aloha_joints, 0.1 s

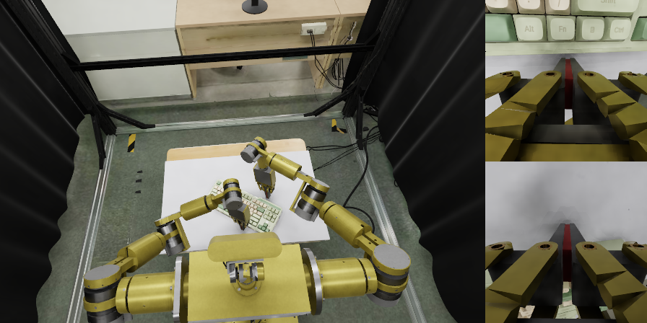R joints -31 115 -150 30 47 -100 -98, 460 -139 29, -26 -13 -96, -51 -83 25, 0. L joints -126 -110 161 -81 -41 105 -51, 308 -2 25, -17 -10 -98, -53 -83 18, 0. Camera -102 0 1312, 51 -2 -86, -7 -100 -2
[-2.199, -1.921, 2.812, -1.420, -0.709, 1.831, -0.885, 0.00, -0.539, 1.999, -2.624, 0.525, 0.812, -1.740, -1.707, 0.00]

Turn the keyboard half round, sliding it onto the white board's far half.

[-2.196, -1.918, 2.807, -1.415, -0.707, 1.821, -0.879, 0.00, -0.545, 1.996, -2.625, 0.536, 0.813, -1.741, -1.699, 0.00]
